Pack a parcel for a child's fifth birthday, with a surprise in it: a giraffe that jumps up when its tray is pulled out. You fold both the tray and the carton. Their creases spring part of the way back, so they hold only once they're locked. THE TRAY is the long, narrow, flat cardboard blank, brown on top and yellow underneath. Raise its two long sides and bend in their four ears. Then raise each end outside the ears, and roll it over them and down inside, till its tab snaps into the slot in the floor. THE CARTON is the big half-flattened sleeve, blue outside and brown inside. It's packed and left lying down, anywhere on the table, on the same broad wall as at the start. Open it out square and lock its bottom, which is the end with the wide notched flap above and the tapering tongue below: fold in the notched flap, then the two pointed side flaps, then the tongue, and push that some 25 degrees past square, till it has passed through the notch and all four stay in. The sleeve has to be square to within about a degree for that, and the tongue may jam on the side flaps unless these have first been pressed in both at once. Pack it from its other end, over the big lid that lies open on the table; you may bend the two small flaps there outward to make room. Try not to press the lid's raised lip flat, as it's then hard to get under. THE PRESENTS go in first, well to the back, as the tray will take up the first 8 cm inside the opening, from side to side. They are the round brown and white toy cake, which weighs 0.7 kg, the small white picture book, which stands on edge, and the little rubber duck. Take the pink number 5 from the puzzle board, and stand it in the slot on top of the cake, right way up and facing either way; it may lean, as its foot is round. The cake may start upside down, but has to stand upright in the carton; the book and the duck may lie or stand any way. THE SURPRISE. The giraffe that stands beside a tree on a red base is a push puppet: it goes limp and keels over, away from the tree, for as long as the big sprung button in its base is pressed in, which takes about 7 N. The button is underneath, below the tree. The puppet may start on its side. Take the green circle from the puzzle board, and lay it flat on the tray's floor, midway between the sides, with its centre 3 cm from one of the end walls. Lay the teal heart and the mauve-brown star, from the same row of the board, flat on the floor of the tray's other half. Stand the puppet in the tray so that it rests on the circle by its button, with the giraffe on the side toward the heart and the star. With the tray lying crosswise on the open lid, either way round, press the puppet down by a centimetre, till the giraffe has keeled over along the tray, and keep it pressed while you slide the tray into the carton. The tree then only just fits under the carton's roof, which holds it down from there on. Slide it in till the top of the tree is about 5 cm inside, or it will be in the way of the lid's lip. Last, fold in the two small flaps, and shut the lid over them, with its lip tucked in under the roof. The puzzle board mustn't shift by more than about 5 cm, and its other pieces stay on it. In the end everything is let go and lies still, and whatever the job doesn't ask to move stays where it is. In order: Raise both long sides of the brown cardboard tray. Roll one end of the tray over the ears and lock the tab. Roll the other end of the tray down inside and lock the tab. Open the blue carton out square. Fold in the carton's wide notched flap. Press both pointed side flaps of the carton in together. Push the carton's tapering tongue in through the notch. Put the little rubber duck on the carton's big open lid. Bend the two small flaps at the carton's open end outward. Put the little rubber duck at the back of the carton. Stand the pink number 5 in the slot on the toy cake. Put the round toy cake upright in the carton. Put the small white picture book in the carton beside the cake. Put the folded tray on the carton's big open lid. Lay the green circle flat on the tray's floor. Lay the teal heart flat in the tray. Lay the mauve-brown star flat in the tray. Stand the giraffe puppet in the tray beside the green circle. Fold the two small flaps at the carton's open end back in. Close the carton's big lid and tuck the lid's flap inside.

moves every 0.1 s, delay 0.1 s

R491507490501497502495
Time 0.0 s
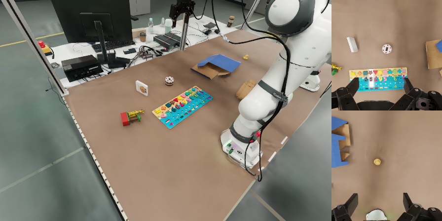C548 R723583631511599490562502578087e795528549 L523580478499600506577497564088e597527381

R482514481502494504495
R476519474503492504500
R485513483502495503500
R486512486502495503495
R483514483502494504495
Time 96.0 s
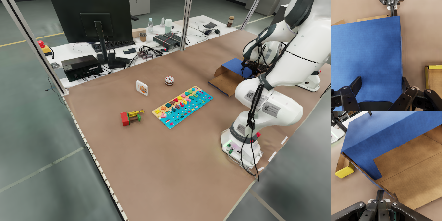C548 R701682528440561449462535586000e779532545 L667663503508594533563521425080e632533395

R470501503 L501505496
R470502494 L501505496
R472501489 L501505496
R493492503503498502500 L501505496
R514482520505496504500 L501505496
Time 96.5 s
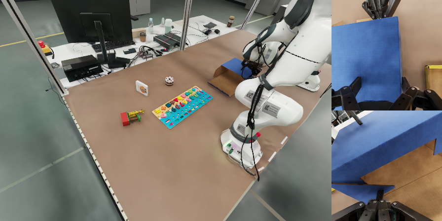C548 R690682527440562448461534586000e775534547 L667663503508594533563521425080e632533395

R524475532505495505500 L501505496
R522476529505495505500 L501505496
R498487530506494505500 L500505496
R479493536506493505500 L500505496
R464497543506493505500 L500505496
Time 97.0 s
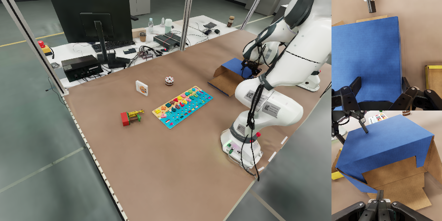C548 R692671544439561449449519584000e783531546 L667663503508594533563521425080e632533395

R462500543506493505500 L500505496
R461498541507493506500 L500505496
R461498541507492506500 L500505496
R464502539506493505500 L500505496
R467506535505494504500 L500505496
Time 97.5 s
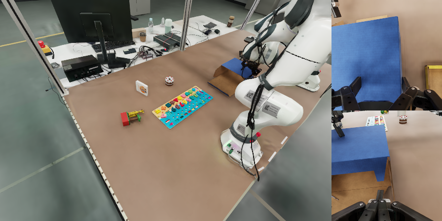C548 R674670564440561449438504579000e775537555 L667663503508594533563521425080e632533395

R479521519503497502500 L500505496
R487532505 L500505496
R502531492 L500505496
R507519489 L500505496
R514504482 L500505496
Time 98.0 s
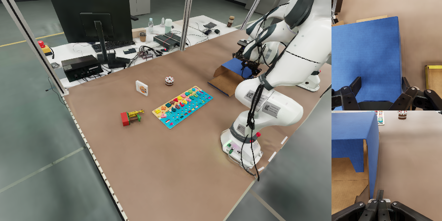C548 R668682570440562449435501576000e766546563 L667663503508594533563521425080e632533395

R518501477 L500505496
R515500472 L500505496
R511499471499501500500 L500505496
R502500471494506495500 L500505496
R497501472490511491500 L500505496
